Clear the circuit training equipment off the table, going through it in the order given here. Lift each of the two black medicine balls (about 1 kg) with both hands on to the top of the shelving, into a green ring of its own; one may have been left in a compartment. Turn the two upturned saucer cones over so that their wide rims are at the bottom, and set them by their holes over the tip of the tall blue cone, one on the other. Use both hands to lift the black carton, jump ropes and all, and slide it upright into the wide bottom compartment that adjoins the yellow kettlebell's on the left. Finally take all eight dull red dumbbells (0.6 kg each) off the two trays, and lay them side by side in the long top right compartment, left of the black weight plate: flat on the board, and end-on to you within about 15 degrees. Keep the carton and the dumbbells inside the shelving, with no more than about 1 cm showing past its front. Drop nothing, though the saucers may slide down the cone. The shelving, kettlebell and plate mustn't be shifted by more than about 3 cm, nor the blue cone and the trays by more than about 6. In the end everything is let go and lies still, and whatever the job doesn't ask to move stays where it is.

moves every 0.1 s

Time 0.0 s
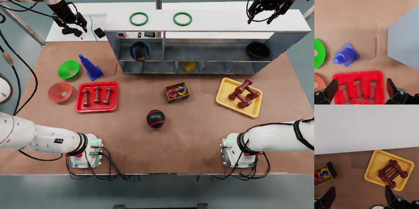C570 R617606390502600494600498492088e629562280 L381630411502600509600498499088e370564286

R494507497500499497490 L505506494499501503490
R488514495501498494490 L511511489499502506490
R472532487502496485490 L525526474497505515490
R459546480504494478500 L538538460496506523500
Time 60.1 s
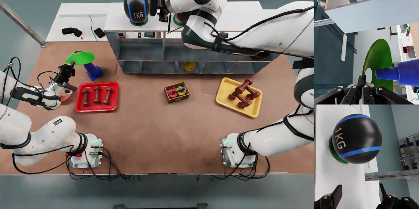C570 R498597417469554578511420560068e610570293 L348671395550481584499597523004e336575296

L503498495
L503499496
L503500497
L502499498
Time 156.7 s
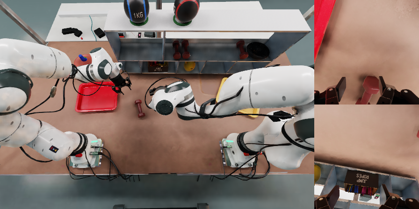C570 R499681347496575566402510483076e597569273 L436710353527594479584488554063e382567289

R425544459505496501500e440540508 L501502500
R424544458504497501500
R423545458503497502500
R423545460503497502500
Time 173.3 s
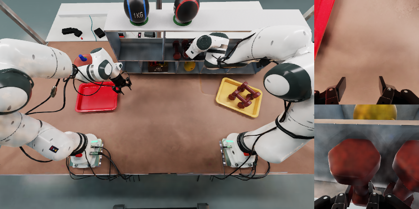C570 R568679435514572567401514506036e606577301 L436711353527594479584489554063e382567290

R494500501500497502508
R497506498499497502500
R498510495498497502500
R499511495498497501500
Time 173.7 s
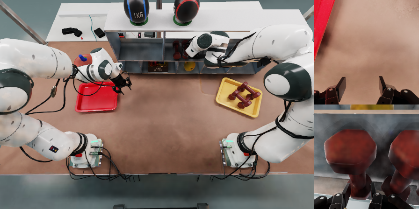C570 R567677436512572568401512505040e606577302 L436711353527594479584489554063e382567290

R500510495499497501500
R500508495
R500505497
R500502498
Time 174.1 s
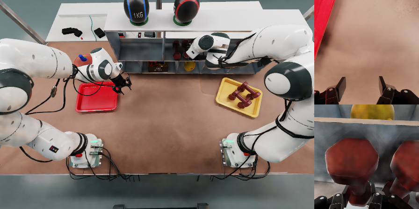C570 R567680435510573568401512502040e607577302 L436711353527594479584489554063e382567290

hold
hold
hold
hold
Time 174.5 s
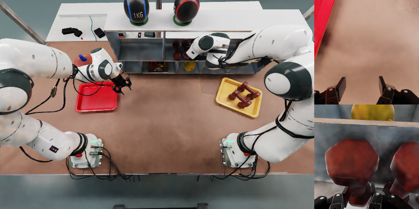C570 R567680434510573568401512502040e607577302 L436711353527594479584489554063e382567290

hold
hold
hold
hold
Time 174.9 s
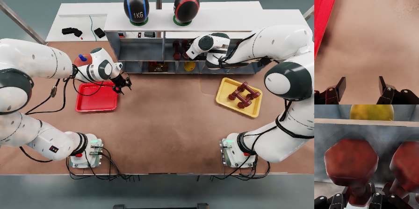C570 R567680434510573568401512503040e606577302 L436711353527594479584489554063e382567290

hold
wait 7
R501495497500501499517
R502491494500501499517
R502481484500501499516
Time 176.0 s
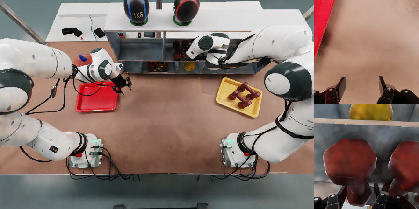C570 R566679434510572568401512502054e607576301 L436711353527594479584489554063e382567290

R503472475
R505465459
R507462446
R509463431
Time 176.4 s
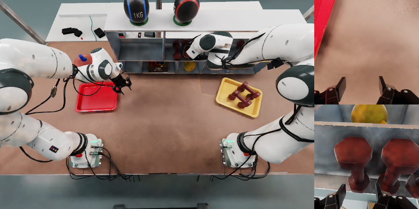C570 R565671427510572569401511503056e610571294 L436711353527594479584489554063e382567290

R511465422
R520474416497507501520
R529482414497512503520
R545495415497523505520
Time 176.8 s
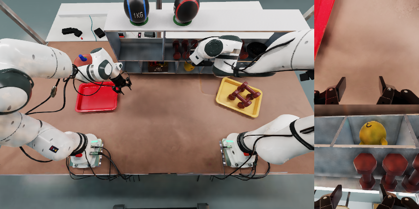C570 R569663407514573567401509510073e620563279 L436711353527594479584489554063e382567290

R556505417496531507508
R565512420496538509500
R568516423496541510500
R570518428497544510500
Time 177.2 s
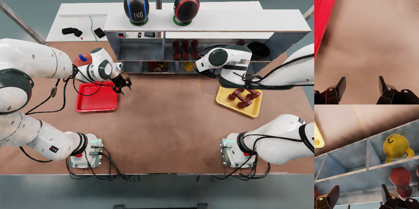C570 R587667386531576557412501547076e630560267 L436711353527594479584489554063e382567290

R571518432497546510500
R571518438499547509500
R572517444500548509500
R572517450500549508500
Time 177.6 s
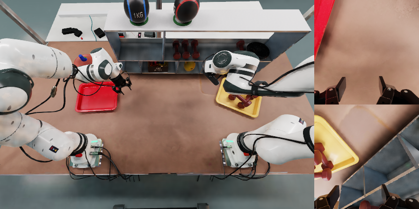C570 R608674370548579538445493583076e635560262 L436711353527594479584489554063e382567290

R571517454501549507500
R570517460501549505500
R569518464501549504500
R567519470501549503500
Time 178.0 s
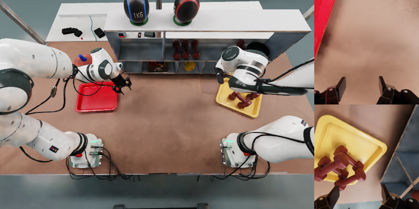C570 R630679360557581515493487599076e636560261 L436711353527594479584489554063e382567290

R566521476501550502500
R565524484501550499500
R564524493500551498500
R562525505499550496500
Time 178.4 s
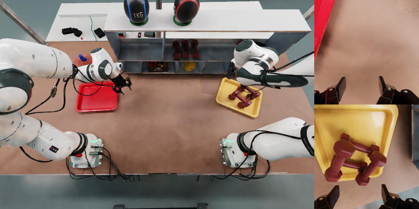C570 R652685354557582489542483589076e635560267 L436711353527594479584489554063e382567290

R561526514498549494500
R552531514497540494500
R543537511496532495500
R526536505496520497500
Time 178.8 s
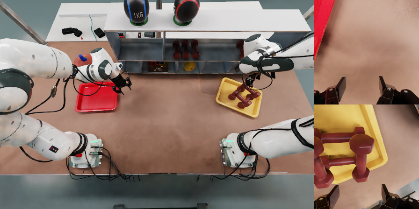C570 R669691356553579469570480568076e631563283 L436711353527594479584489554063e382567290

R512532501497511499500
R501521501498506501500
R495511500499503503500
R493504501499503503500
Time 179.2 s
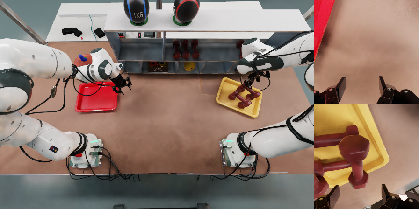C570 R674699356553576463575478563076e628567292 L436711353527594479584489554063e382567290

R492502502499502504500
R493502501499502504500
R493503500499502504500
R494502500499502503500
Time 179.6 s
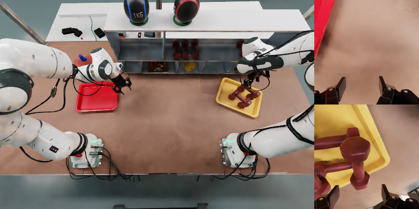C570 R673699356551577463576479561076e628567292 L436711353527594479584489554063e382567290

R496502500
R498501500
R500501500
hold
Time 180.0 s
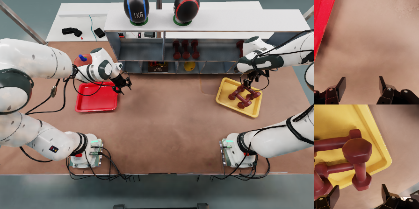C570 R672699356550578462577480561076e628567292 L436711353527594479584489554063e382567290

hold
hold
hold
hold
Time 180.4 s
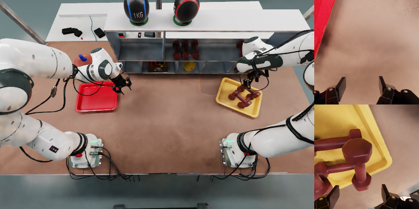C570 R672699356550578462577481561077e628567293 L436711353527594479584489554063e382567290

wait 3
R501504499
R502509498
R505520495
R508530493
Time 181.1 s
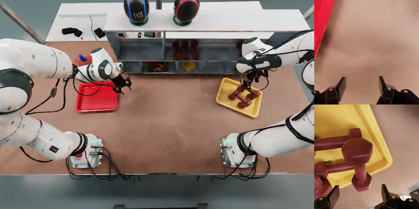C570 R673701356550577461577481561077e627568295 L436711353527594479584489554063e382567290

R510535491
R511535489
R511530489
R511524490
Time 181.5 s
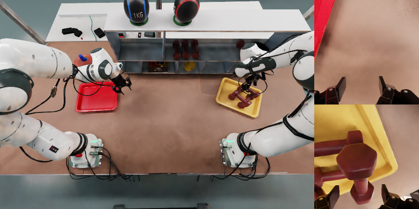C570 R675709354550577460577482561077e627571300 L436711353527594479584489554063e382567290

R509517492
R507512493
R505507495503500500500
R503505496503499500500
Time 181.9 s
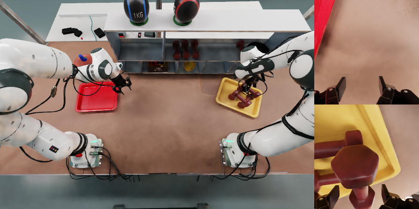C570 R677713352549577459577483561077e627572302 L436711353527594479584489554063e382567290

R503503497503499500500
R502503497503499500500
R502503497503499500500
R502503497503499500500
R502502496502499499460
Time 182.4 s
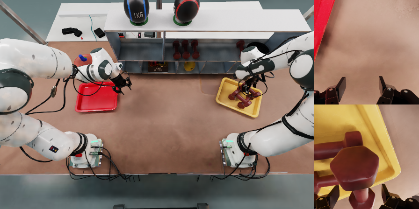C570 R677714352549578460577483561076e627572302 L436711353527594479584489554063e382567290

R502500497502499499460
R500498498502500499460
R499497500501500499460
R498496500501500499460
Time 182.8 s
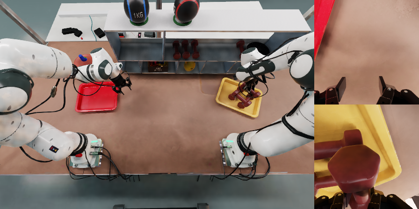C570 R678715351550578461577482561031e627572302 L436711353527594479584489554063e382567290

R498496500501500499464
R498496499501500500474
R499496499500500500474
R499496500500500500474
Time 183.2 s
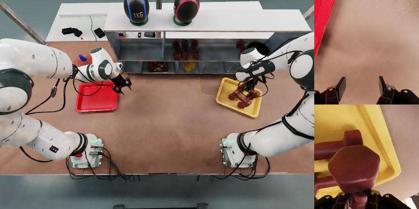C570 R678715351550578462577481561027e627572301 L436711353527594479584489554063e382567290

R499496500
R500496500
R500496500
R501496501
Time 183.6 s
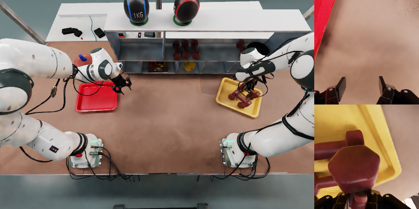C570 R677714351550578462577481561027e627571301 L436711353527594479584489554063e382567290

R501492500
R502488500
R502477499
R502467499
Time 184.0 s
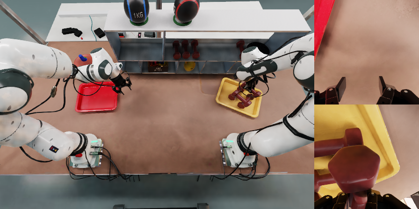C570 R677711351550578462577480561027e627570299 L436711353527594479584489554063e382567290

R502466500
R501469500
R501480500
R501490499
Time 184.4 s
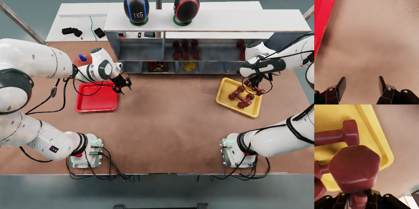C570 R677703352550578462578479559027e629567293 L436711353527594479584489554063e382567290

R501497499498498501490
R502500500497498501490
R502500501497498500490
R502500502
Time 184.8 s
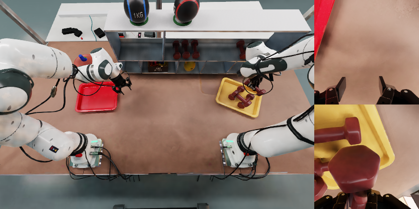C570 R677703351550578462577481560027e630566292 L436711353527594479584489554063e382567290

R501500503
R501500504
R502500504
R502500504
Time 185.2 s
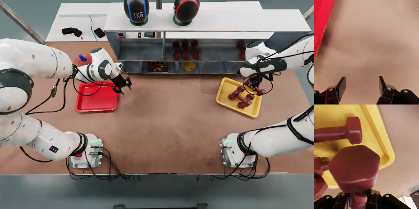C570 R677702351550578462577481561027e630566292 L436711353527594479584489554063e382567290

R502501504
R502501503
R501502502
R501503501
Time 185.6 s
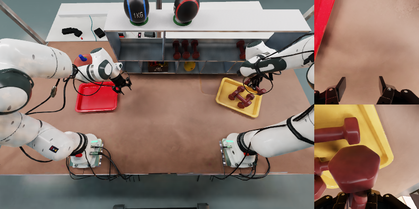C570 R678702351550578462577481561027e629567292 L436711353527594479584489554063e382567290

R500502500
hold
hold
hold
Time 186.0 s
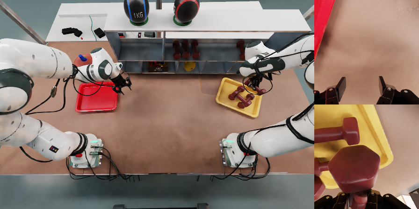C570 R678703352551577461577481561027e629567293 L436711353527594479584489554063e382567290

hold
R492494500504504503490
R486488500506508505490
R469472501514518511490
R455456501520527515490
R450445500524535518490
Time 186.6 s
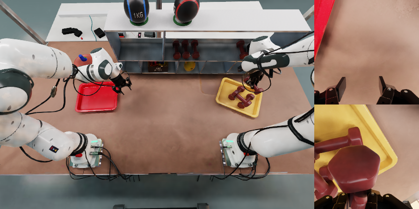C570 R671698354538585462587482546027e631565288 L436711353527594479584489554063e382567290

R451439499526540519490
R459441497525544519490
R466447496523546519490
R472454496519548518490
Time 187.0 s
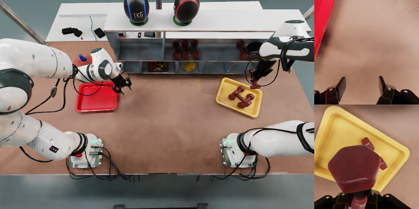C570 R660681356508596473600493503027e638561270 L436711353527594479584489554063e382567290

R475457498516549518490
R477459501512550517490
R478458504510551517490
R479458508507552517490
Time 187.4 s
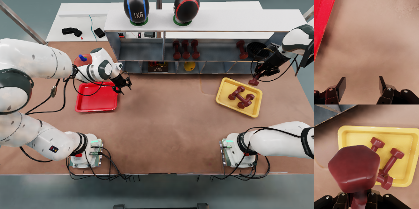C570 R655670358482597486589510456027e643560258 L436711353527594479584489554063e382567290

R480457510506552517490
R482457512503553517490
R482457513502553517490
R482458515500553517490
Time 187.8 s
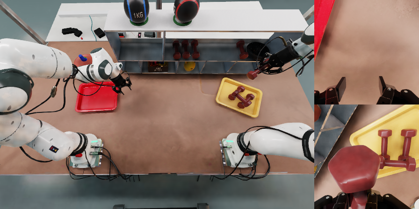C570 R651660362463593501554522419027e644561250 L436711353527594479584489554063e382567290

R482459517499553516490
R481462521498553516490
R481464523497554515490e486504467
R481468524496554515490e484504470
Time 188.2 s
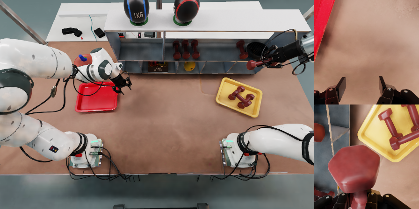C570 R646651368454587517505521402027e643561245 L436711353527594479584489554063e382567290

R483471525495554515490
R484476525495554515490
R485479525495555515490
R486486524495555515490
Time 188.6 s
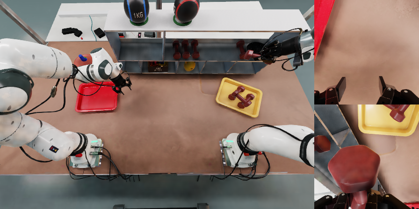C570 R640646377455583533455510411027e638561242 L436711353527594479584489554063e382567290

R488491524495555515490
R490499523495555515490
R493504523496555515490
R499519523497555515490
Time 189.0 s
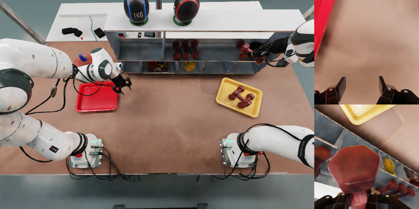C570 R635647385464580547417495445027e634561242 L436711353527594479584489554063e382567290

R504532524498556514490
R511545529498551512490
R515554535498546509490
R517549549499534506490
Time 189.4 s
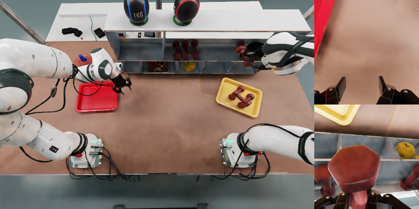C570 R633659392478578558402483486027e630560251 L436711353527594479584489554063e382567290

R517541561500524503490
R515531573501516502490
R515523581502511501490
R517518580503508500490
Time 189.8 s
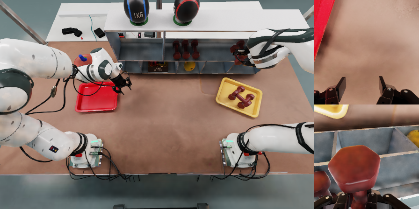C570 R633670406482580558402480498027e630561272 L436711353527594479584489554063e382567290

R519515576504507499490
R518512565504506498490
R517510555504506498490
R515509540504506498490
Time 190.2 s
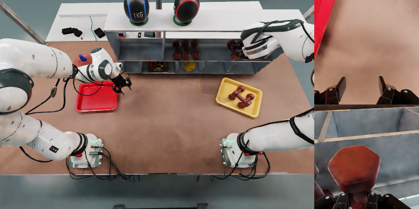C570 R634678426483579558402479499027e630567292 L436711353527594479584489554063e382567290

R515508529504505498490
R515506518503505498490
R514504512503506498490
R514500508503506499490
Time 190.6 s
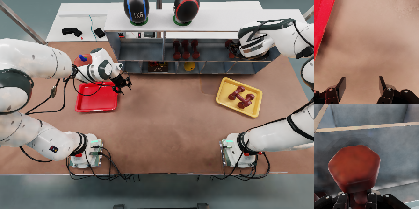C570 R635682431483580558402480499027e629570298 L436711353527594479584489554063e382567290

R514498506504506499490
R514496505504506499514
R514495504503506498513
R514495504503506498513
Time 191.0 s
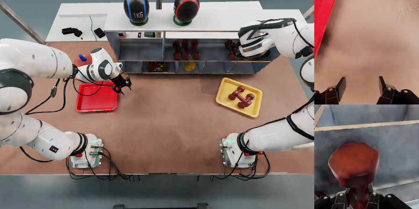C570 R635681431483579559402480499036e629570299 L436711353527594479584489554063e382567290

R514496503502506498508
R500500500500500500500
hold
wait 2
R501495497500500500517
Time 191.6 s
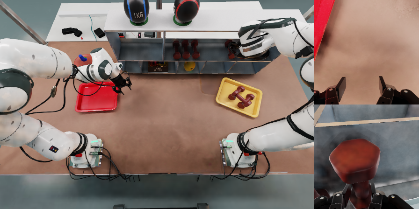C570 R635681432483578560402480499040e629570299 L436711353527594479584489554063e382567290

R502491494500500500517
R504479484500500500516
R506467474
R506456456
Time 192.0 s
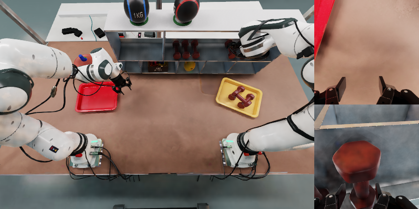C570 R636679430483579559402481497057e629569297 L436711353527594479584489554063e382567290

R504448440
R500500500500500500500
R500500500
R501505502
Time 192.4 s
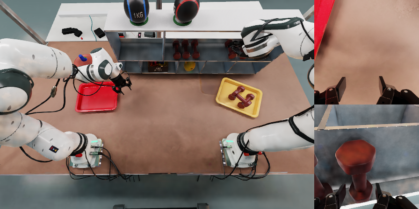C570 R635676428483578560402481496056e629567293 L436711353527594479584489554063e382567290

R501505502
R501505502
R501504498
R501503494
R501499481
R501495468
R502487450
R503480434
